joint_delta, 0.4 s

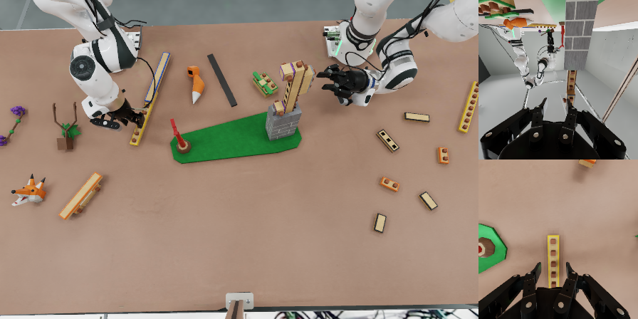R joints 7 -3 15 -160 7 156 29, 350 -390 65, -2 2 -100, -23 -97 -1, 58. L joints 41 28 -22 -162 -80 80 8, 288 311 224, 22 -90 37, 97 24 2, 47. Camera 867 30 1046, -34 -1 -94, 2 100 -2

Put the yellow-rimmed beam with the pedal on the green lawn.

R496536501506453538545500 L500500500500500500500499
